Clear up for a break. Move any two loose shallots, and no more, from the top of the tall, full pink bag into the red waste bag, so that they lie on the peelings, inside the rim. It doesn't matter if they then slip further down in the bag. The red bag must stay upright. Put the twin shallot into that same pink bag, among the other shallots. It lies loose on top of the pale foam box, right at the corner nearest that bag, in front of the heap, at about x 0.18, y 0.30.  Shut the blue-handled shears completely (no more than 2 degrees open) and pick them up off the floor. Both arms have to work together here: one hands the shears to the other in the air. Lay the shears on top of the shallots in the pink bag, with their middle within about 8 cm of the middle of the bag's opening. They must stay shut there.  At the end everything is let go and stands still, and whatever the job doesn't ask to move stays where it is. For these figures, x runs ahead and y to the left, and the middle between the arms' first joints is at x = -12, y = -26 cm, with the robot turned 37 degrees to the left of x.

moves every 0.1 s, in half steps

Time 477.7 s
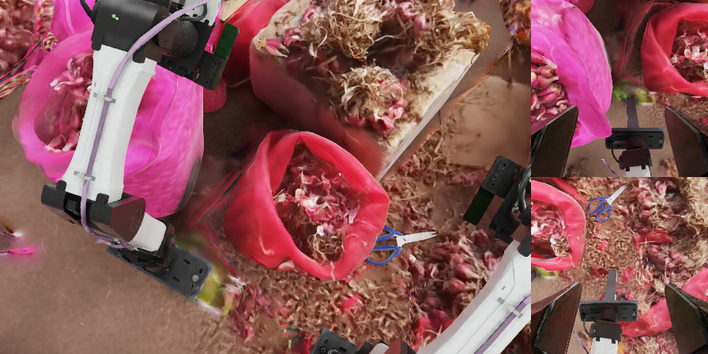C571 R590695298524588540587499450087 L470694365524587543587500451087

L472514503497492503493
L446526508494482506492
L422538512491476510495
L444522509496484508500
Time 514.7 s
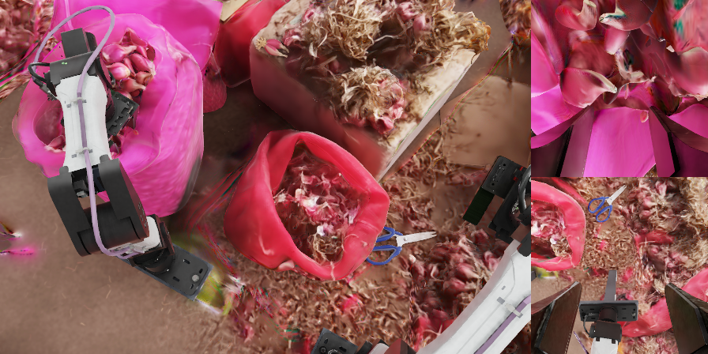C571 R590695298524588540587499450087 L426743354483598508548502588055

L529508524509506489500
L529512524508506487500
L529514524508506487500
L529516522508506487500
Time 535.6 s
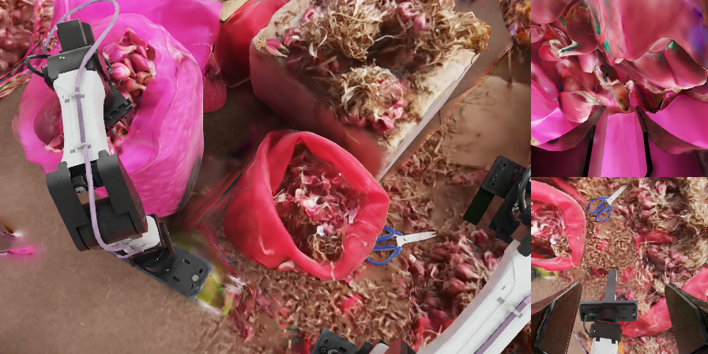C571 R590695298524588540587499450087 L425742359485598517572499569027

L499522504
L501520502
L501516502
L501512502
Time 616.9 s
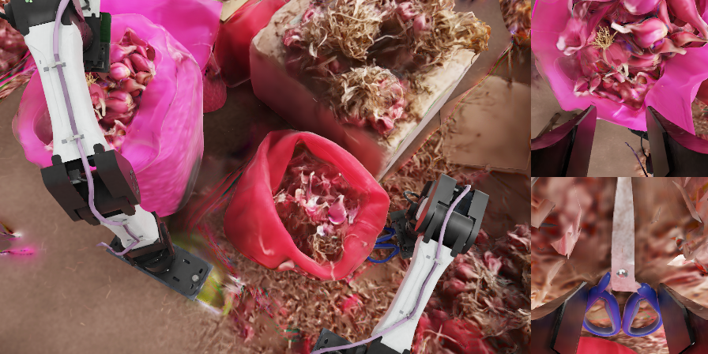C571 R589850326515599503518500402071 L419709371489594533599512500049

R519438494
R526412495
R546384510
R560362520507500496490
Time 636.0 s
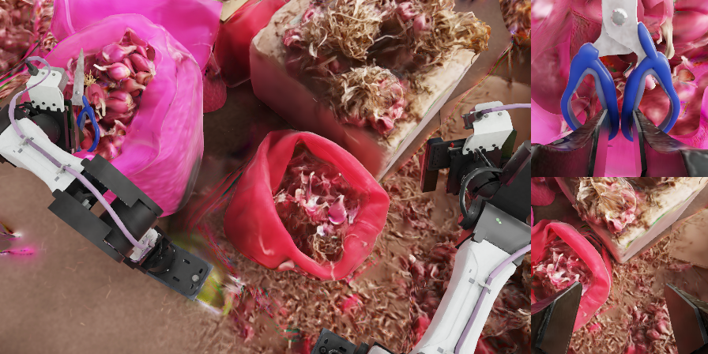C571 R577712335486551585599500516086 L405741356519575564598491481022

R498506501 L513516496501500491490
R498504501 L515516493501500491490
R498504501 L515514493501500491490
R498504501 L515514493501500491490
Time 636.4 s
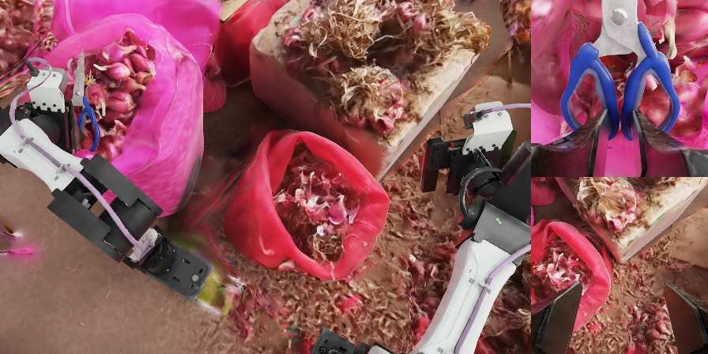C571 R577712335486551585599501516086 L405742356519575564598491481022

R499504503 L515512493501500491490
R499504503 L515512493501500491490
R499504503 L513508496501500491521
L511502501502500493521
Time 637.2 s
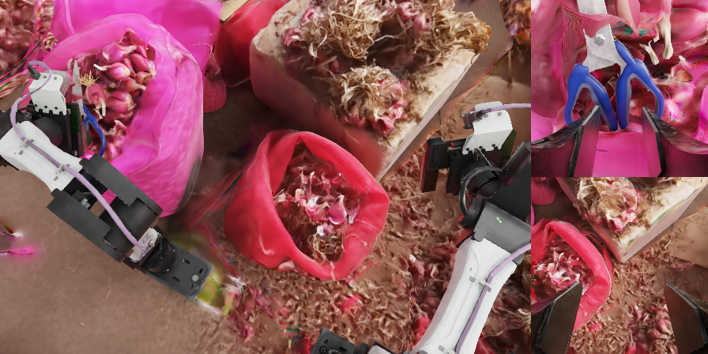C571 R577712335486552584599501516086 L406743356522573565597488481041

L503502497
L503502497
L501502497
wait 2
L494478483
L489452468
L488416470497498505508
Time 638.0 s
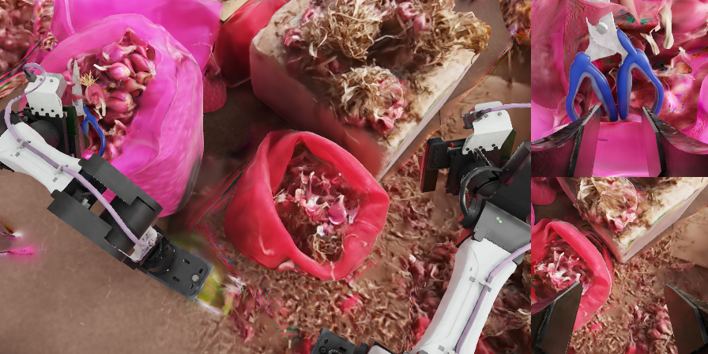C571 R577712335486552584599501516086 L405742354522574564597487482041

L492388482495498510508
L511378520488494521524
L526376546480490528520
L535378566474484534531
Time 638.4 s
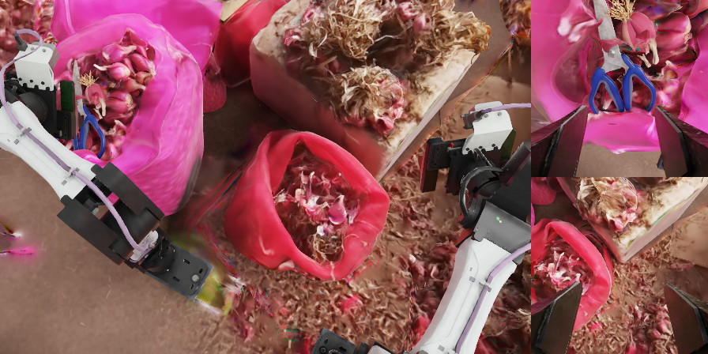C571 R577712335486552584599501516086 L406722360514578561598498479071

L523378568472474537520
L501422534477468527512
L485470505482468515500
L480504479483472506500
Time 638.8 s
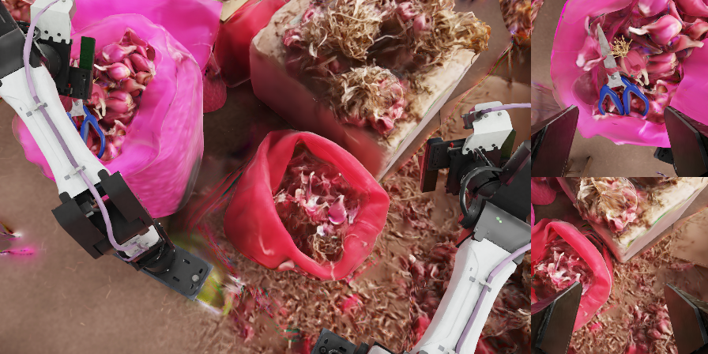C571 R577712335486552584599501516086 L410710368502583555598508484086

L481502481489480504500
L484496491496486506500
L486492496497490505500
L489490498500492506500
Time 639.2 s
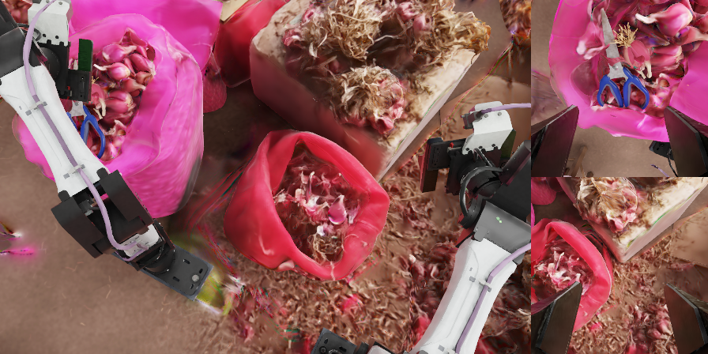C571 R577712335486552584599501516086 L408711366498586552599509489086

L492490501501496504500
L496492501
L499492503
L501496502
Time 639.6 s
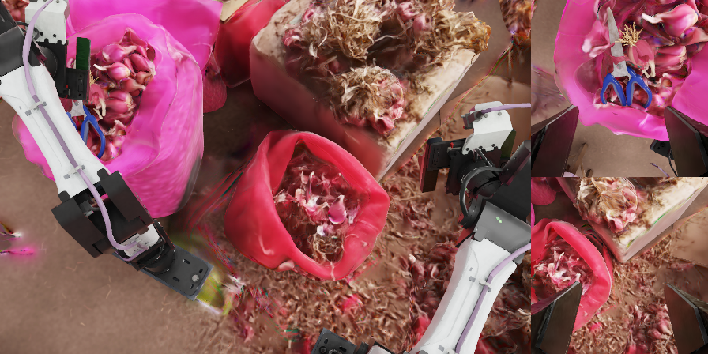C571 R577712335486552584599501516086 L407710366496585552599510491086

hold
hold
hold
hold
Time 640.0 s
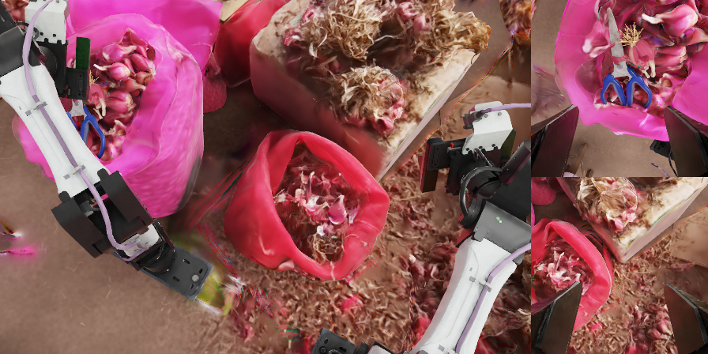C571 R577712335486552584599501516086 L407710366496585552599510491086

hold
hold
hold
hold
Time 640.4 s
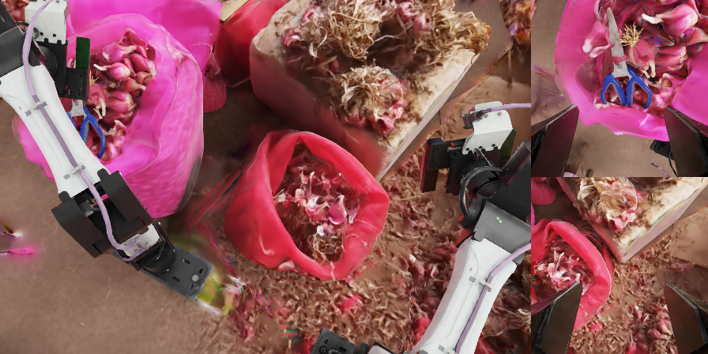C571 R577712335486552584599501516086 L407710366496585552599510491086

hold
hold
hold
hold
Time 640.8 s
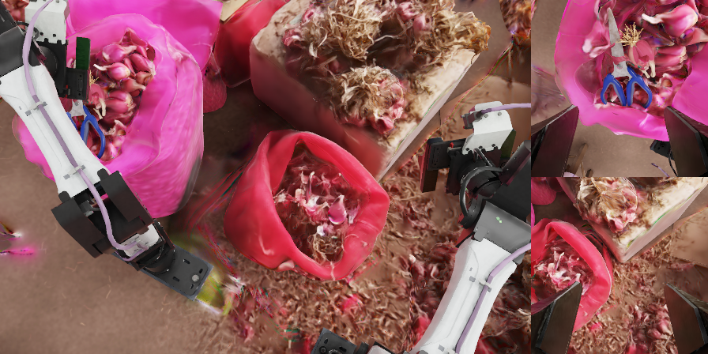C571 R577712335486552584599501516086 L407710366496585552599510491086

done
